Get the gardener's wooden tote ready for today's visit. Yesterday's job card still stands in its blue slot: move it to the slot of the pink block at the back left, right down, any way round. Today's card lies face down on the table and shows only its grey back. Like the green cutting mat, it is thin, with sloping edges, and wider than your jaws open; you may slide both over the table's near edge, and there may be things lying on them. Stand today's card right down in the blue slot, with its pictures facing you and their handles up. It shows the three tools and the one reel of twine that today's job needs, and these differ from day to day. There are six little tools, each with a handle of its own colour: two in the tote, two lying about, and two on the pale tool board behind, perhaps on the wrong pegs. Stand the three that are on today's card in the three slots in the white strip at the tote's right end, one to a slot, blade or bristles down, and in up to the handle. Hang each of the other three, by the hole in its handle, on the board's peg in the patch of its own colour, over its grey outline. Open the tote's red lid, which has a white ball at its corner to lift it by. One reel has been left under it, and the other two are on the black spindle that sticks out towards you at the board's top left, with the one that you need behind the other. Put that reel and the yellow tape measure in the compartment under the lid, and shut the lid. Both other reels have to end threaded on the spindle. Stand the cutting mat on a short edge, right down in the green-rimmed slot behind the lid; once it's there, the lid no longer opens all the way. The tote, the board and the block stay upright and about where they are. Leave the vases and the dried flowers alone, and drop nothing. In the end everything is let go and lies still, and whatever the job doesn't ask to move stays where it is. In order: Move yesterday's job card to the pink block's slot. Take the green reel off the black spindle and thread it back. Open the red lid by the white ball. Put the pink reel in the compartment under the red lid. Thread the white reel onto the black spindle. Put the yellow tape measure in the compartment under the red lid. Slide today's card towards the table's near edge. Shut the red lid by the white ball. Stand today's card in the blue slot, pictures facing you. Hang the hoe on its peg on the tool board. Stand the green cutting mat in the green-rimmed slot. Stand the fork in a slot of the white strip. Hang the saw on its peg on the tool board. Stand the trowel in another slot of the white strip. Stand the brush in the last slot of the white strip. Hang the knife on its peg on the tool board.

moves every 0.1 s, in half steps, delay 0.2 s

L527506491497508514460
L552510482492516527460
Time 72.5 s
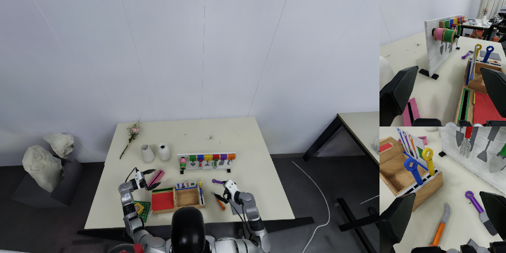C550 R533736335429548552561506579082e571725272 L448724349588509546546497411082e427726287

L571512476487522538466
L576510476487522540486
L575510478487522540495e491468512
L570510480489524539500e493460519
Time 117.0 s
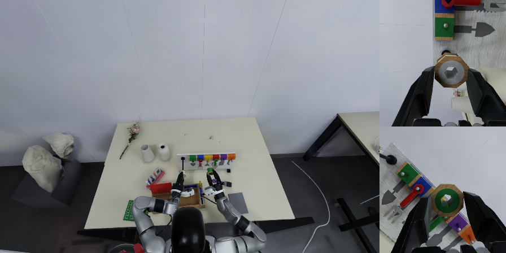C550 R521713349466472589570429504037e569727278 L483725353522501597502600499038e438701304

L502496501
hold
hold
hold
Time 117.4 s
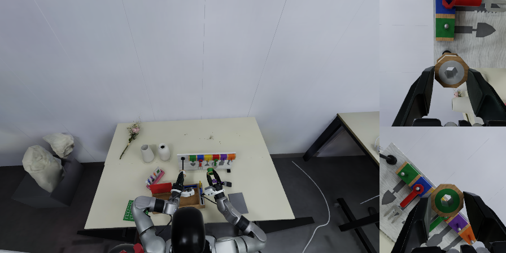C550 R521713349466472589570429504037e569727278 L483724354523500597501600499038e438701304

hold
L501500503
L503502503497500501490
L502502507
L502502507
L499502508
L498500510
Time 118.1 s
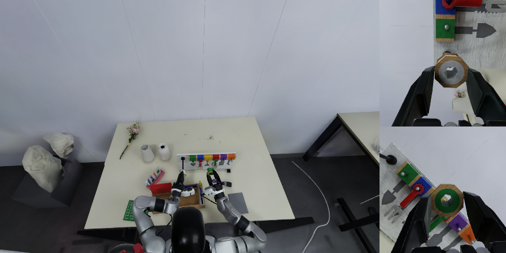C550 R521713349466472589570429504037e569727278 L483724354523501597501600499038e439701305

L500500511
L498500510
L498500506
hold
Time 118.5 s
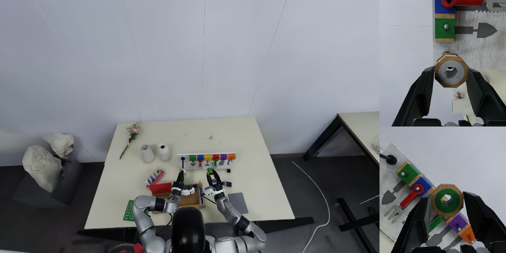C550 R521713349466472589570429504037e569727278 L483724356523501597501600499038e439700305

hold
hold
L498500506
L497500507
L497500514
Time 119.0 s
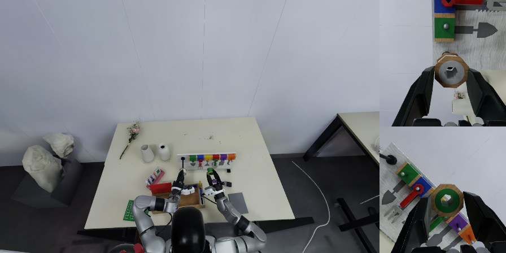C550 R521713349466472590570429504037e569727278 L483725356523501597501600498038e439700305

L497500518
L497500525
L498500527
L500500528
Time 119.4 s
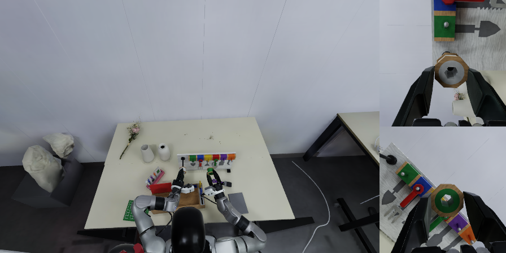C550 R521713349466472590570429504037e569727278 L483725359523501597501600498038e439699305

L500502528
L501502526
L500502523
L501500515
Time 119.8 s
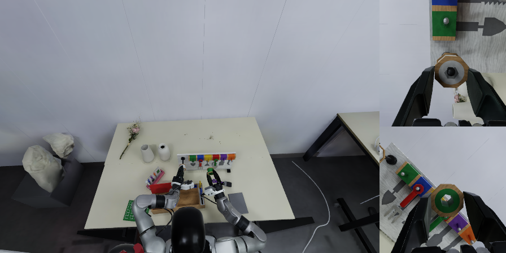C550 R521713349466472590570429504037e569727278 L483725364523502597501600498038e440699305

L500500506
L501500503501500498521
L502500501501500498521
L502500501501500498517
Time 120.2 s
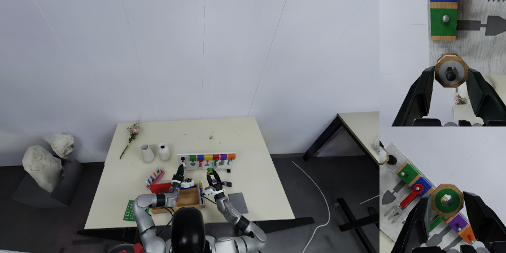C550 R521713349466472590570429504037e569727278 L483725366523501597501600498038e440699305

hold
hold
hold
hold
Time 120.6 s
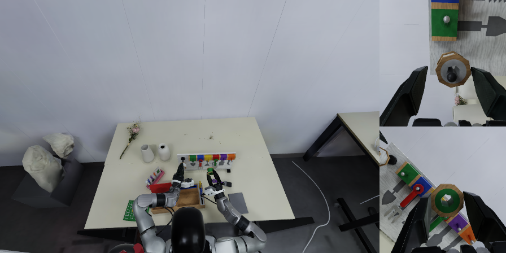C550 R521713349466472590570429504037e569727278 L483725366523501597501600499056e440699305

L501498481
L500498466
L500500457
L498502471
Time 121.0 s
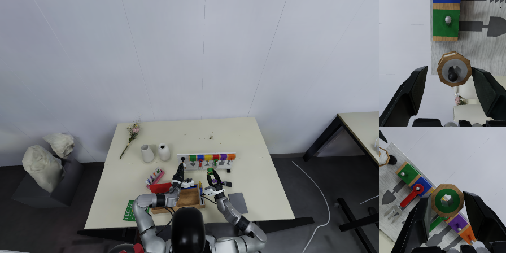C550 R521713349466472590570429504037e569727278 L483724365523499597502600500056e440699305

L498502478
L497502480
L498504478
L497504480
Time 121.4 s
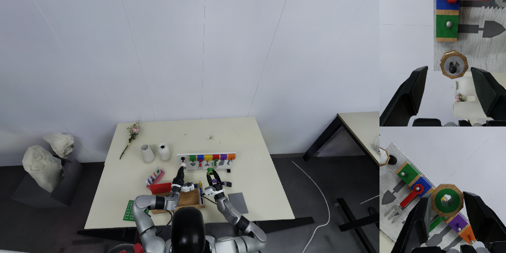C550 R521713349466472590570429504037e569727278 L483724360523499597502600500056e439700305

L497504480
L496502481
L499502480
L499504487
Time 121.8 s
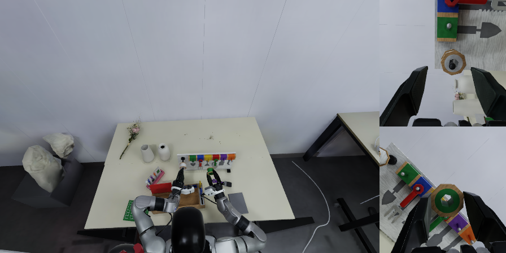C550 R521713349466472590570429504037e569727278 L483724356523499597502600500056e439700304

L498506493
L499506497
L499506497
L499506497
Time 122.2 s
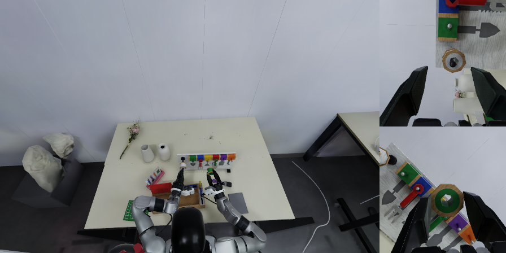C550 R521713349466472590570429504037e569727278 L483723355523499597502600500056e438701304

L499506497
L499506497
L498504499
hold
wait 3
